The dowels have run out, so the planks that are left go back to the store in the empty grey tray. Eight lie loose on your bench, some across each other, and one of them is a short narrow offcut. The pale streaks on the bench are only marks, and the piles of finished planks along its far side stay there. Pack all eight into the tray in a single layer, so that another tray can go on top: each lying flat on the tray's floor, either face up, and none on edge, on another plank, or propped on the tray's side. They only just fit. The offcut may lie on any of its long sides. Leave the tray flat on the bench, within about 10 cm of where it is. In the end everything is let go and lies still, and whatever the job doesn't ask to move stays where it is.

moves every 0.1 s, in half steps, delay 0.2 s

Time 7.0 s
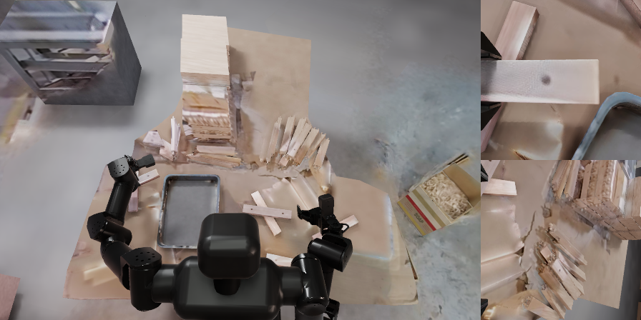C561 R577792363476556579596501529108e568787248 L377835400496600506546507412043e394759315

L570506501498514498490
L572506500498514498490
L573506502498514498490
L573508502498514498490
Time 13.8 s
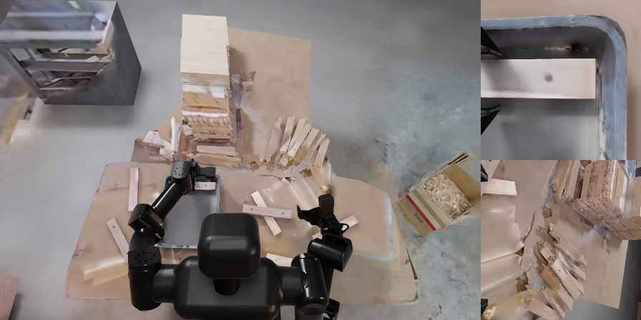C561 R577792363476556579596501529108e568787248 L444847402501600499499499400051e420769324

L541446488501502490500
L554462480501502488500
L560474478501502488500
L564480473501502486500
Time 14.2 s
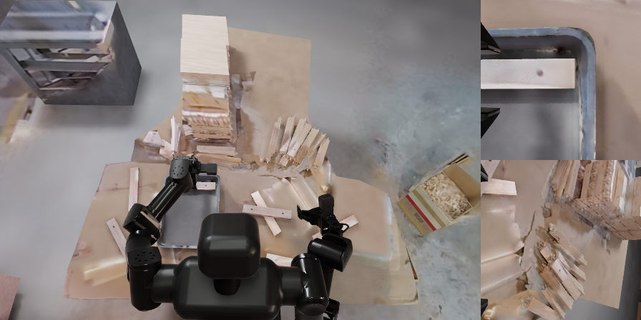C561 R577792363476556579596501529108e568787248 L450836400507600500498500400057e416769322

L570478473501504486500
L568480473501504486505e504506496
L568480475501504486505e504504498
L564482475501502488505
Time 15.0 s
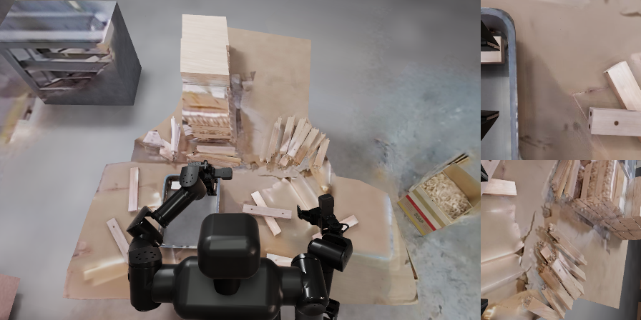C561 R577792363476556579596501529108e568787248 L476829390526597499495500400063e419774319

L570492473499502486500e516508496
L568496473499502486500e516508496
L566496475501504486500
L570500473500504484500
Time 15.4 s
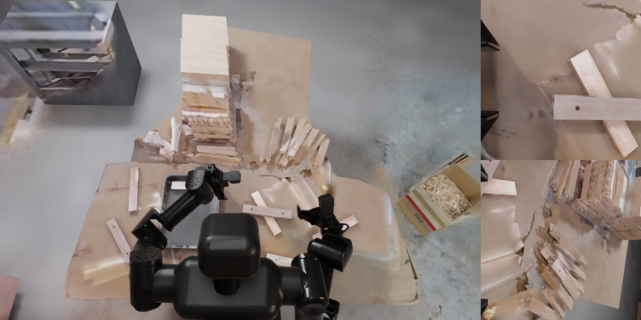C561 R577792363476556579596501529108e568787248 L490828384535594497494499400063e423776317

L568502473500502484500
L568502473498502484500
L568504473498504484500
L562504475499502486500e518506496
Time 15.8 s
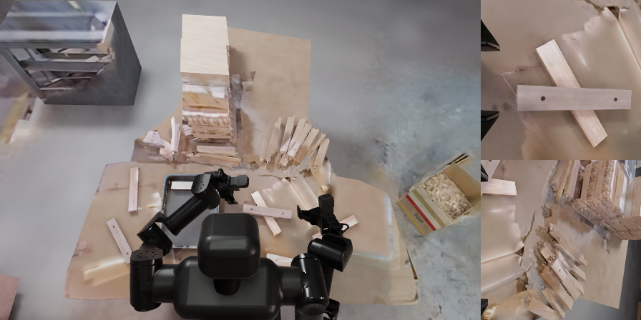C561 R577792363476556579596501529108e568787248 L503828379545589496492500400063e428779315

L550506479499502490500e512502499
L539502484501502494500
L525498493
L521500492500502496500
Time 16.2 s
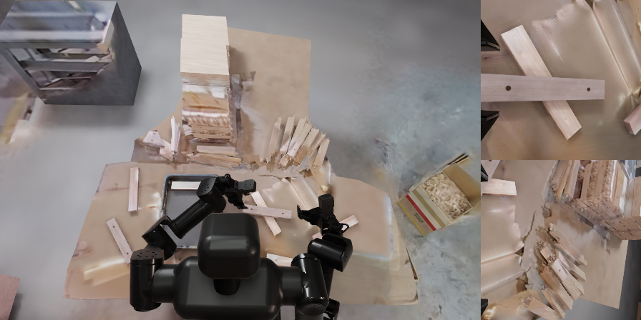C561 R577792363476556579596501529108e568787248 L515829374553585495490500400063e432781313

L521502494499502494500
L521502492e497494506
L515502494500500496500e493492511
L508498499
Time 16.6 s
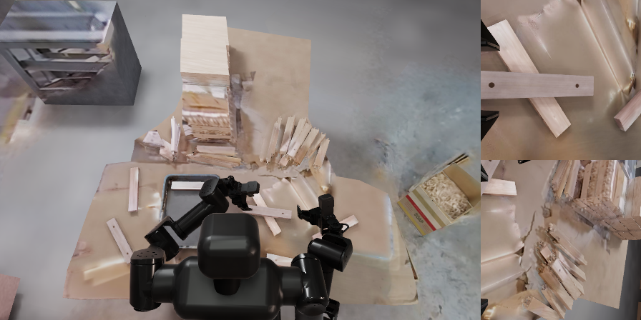C561 R577792363476556579596501529108e568787248 L520829372556583494489500401063e433781313

L508498499
L510498501502500498500
L512498499
L510500497500500498500e495492511
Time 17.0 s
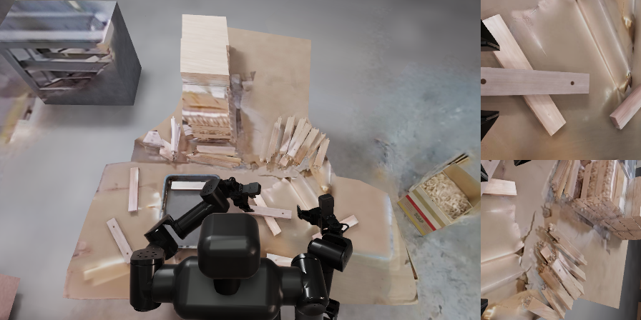C561 R577792363476556579596501529108e568787248 L522829371557582494489500401063e433781314

L508500499e491490513
L501498506
L500498504
L498498504
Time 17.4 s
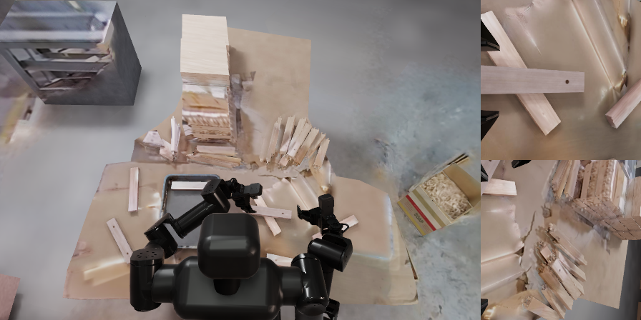C561 R577792363476556579596501529108e568787248 L524830370558581493489500401063e433780315

L498498504
L498498504
L498498504
L498498504
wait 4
L508510499
L514522499
L523532494500502498500
L525540491
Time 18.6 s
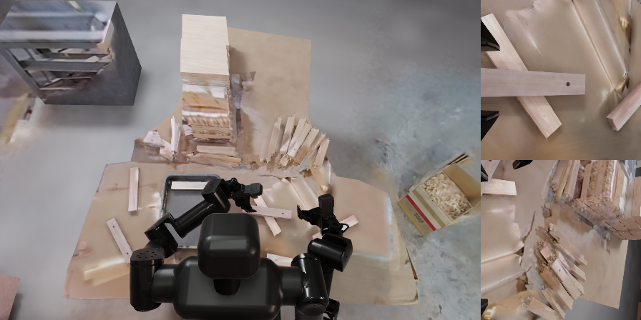C561 R577792363476556579596501529108e568787248 L524831371558581494489500401063e433780315

L523542490e515496506
L521538490e511494511
L512530497
L510518497
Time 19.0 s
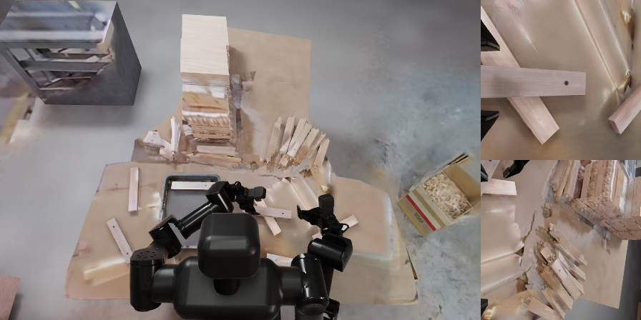C561 R577792363476556579596501529108e568787248 L529838370559581494489500401063e436780315

L508514497
L506514497
L504516496e499492510
L504514496e497490512
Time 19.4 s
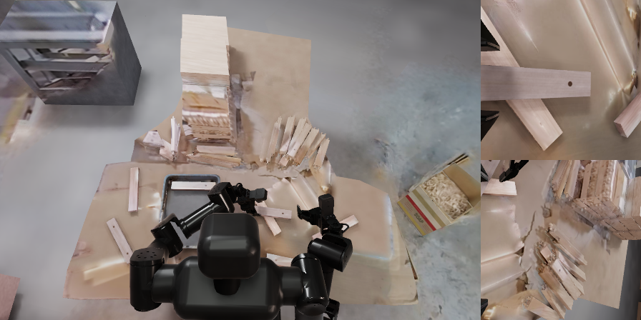C561 R577792363476556579596501529108e568787248 L530842370558581494489501401063e438779316

L500512500
L502510500
L504510498
L504508496
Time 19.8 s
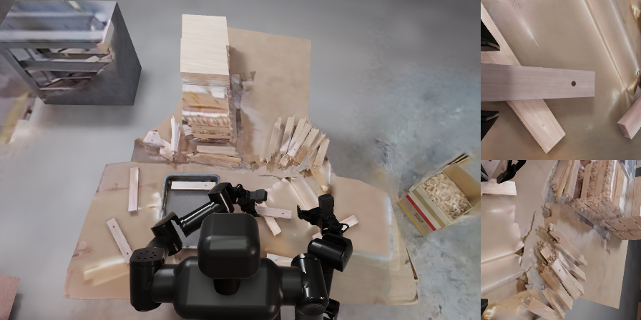C561 R577792363476556579596501529108e568787248 L530845370558581494489501401063e438778317

L504506496498502500463e499494508
L504502496498502500463e499494508
L500500502502502500473
L500500500500500500486
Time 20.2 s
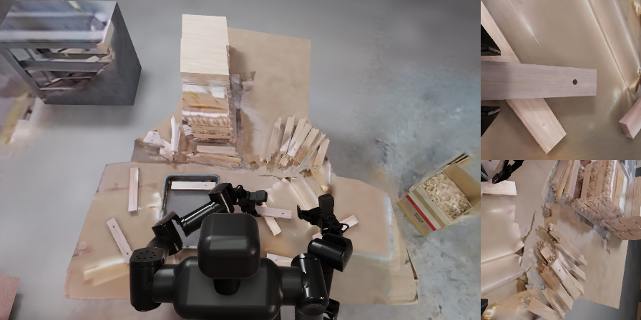C561 R577792363476556579596501529108e568787248 L531846369558581493488500401048e438778318

L502500498500500500485
L502500498500500500485
hold
hold
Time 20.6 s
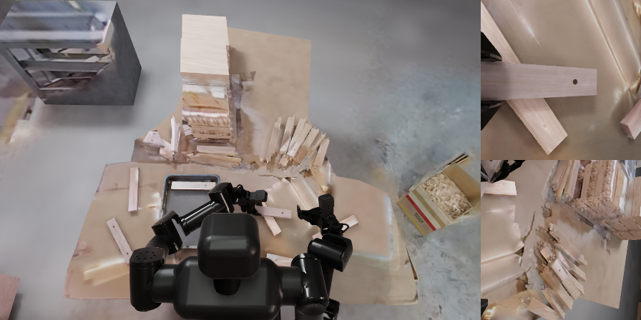C561 R577792363476556579596501529108e568787248 L530846370558581493488500401042e438778318

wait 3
L502482498
L502464498
L494444503
L487434509
L463450514
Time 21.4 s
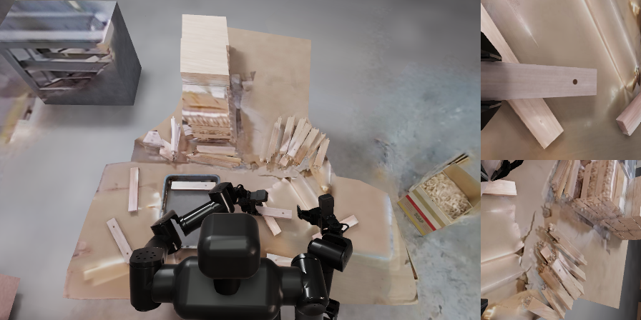C561 R577792363476556579596501529108e568787248 L530842369558581493488500401042e436778318

L445468516500498498490
L427488518
L429496515500496498490e441490494
L429500513
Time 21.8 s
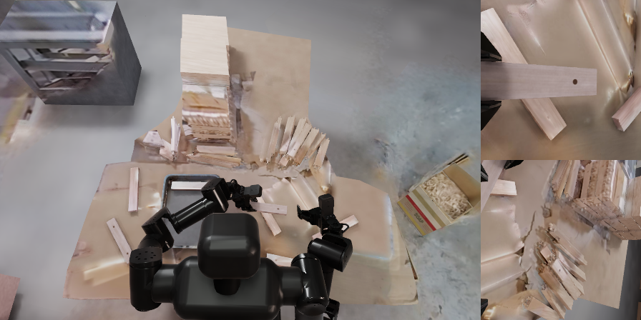C561 R577792363476556579596501529108e568787248 L522834371558581493489500401042e428776319

L427500516
L431498515500498500490
L429502513
L429502513
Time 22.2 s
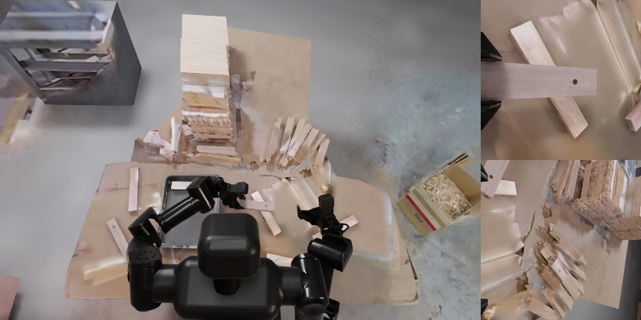C561 R577792363476556579596501529108e568787248 L508834374558581494490500400042e417774317

L429502513500496500490
L429502515
L429502513
L427502516500498500490
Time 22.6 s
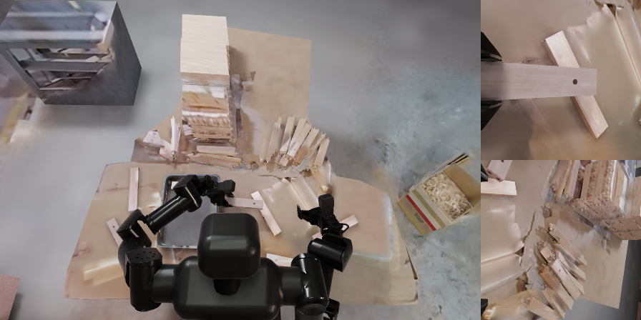C561 R577792363476556579596501529108e568787248 L493835377558581496492500400042e409772314

L425504516e472496481
L427504514498496500490e474496481
L427504514
L427504516500496500490
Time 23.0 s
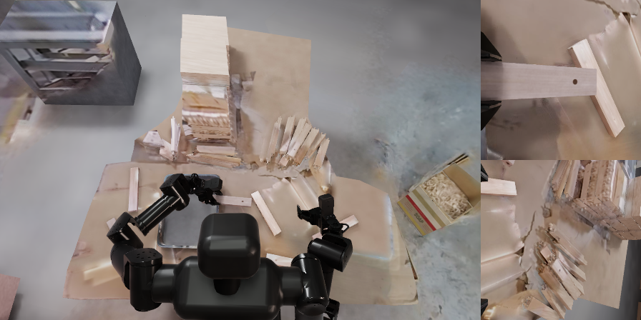C561 R577792363476556579596501529108e568787248 L479836379558581496493501400042e402770311

L427504518
L427506514500496498490
L425504516
L425506514498496500490
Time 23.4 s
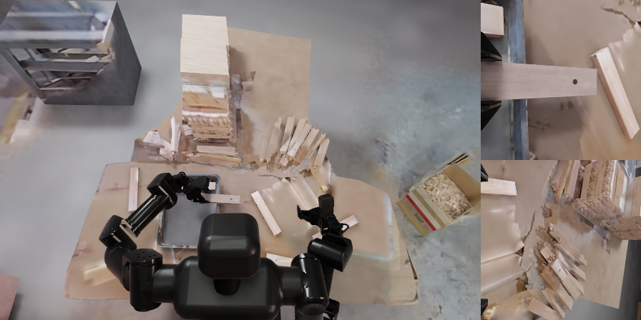C561 R577792363476556579596501529108e568787248 L465837382558581497495501400042e397768309

L425504516
L455500513
L459498514500496500490
L461498512
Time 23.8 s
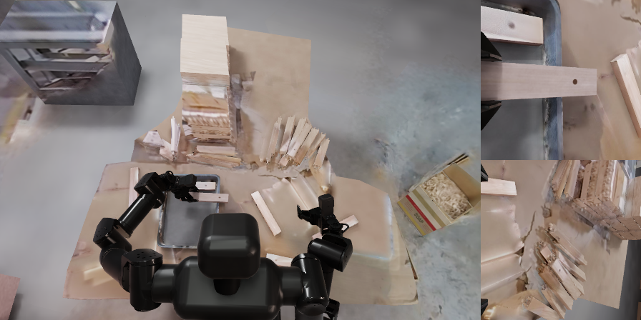C561 R577792363476556579596501529108e568787248 L451838384558581498496500400042e394766308

L453500513
L473498509e500502496
L479496508e502504496
L481498506
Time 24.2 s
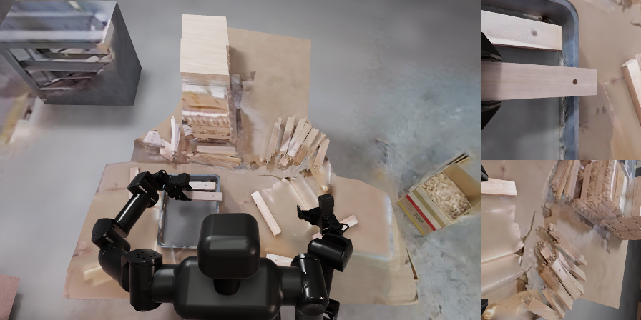C561 R577792363476556579596501529108e568787248 L444839386558581498497500400042e393765308

L477500506500498500490
L481500506
L483498506
L485496506
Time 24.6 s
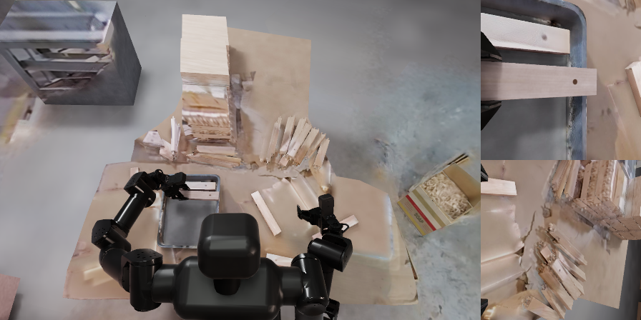C561 R577792363476556579596501529108e568787248 L440839387558581498498500400042e393765308

L486496505
L489496507
L489496507
L491494507
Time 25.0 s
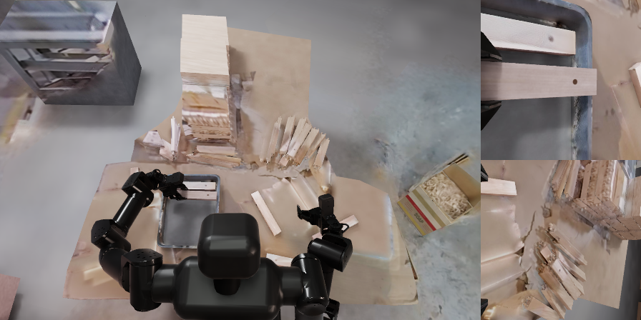C561 R577792363476556579596501529108e568787248 L438840387558581498498500400042e393765308

L496494504
L498494504
L500496504
L500496504
